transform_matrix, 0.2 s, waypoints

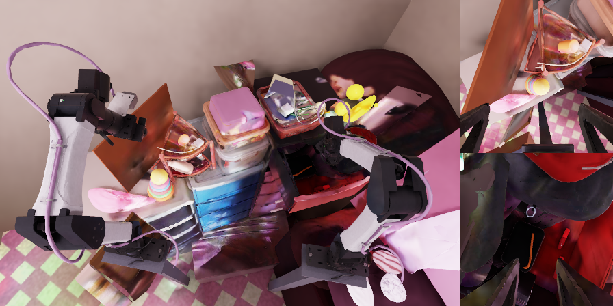R 398 -361 289, 43 -30 -85, -74 -66 -14, 37. L 282 347 515, 46 -5 -89, -14 -99 -2, 90. Camera -149 28 1092, 54 1 -84, 6 -100 2
right matrix: 0.520 -0.737 0.432 0.398 -0.685 -0.662 -0.304 -0.361 0.510 -0.138 -0.849 0.289; gripper: 0.037
left matrix: 0.876 -0.136 0.463 0.282 -0.129 -0.990 -0.047 0.347 0.465 -0.019 -0.885 0.515; gripper: 0.090

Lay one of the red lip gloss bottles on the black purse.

right matrix: 0.441 -0.845 0.301 0.379 -0.770 -0.529 -0.357 -0.365 0.461 -0.074 -0.884 0.241; gripper: 0.036
